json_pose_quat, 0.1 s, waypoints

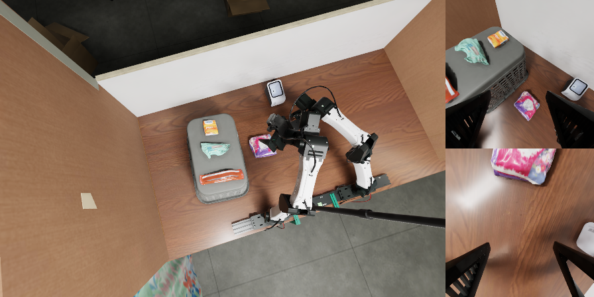R 410 -26 128, -3 14 -99, 98 21 0, 92. L 375 213 381, 56 49 -67, 65 -76 -1, 87. Camera 183 463 1190, 21 -7 -97, -29 -96 0
{"right": {"position": [0.410, -0.026, 0.128], "rotation": [0.056, -0.627, -0.776, -0.045], "gripper": 0.092}, "left": {"position": [0.375, 0.213, 0.381], "rotation": [0.145, -0.858, -0.315, -0.380], "gripper": 0.087}}

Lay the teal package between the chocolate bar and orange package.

{"done": true}
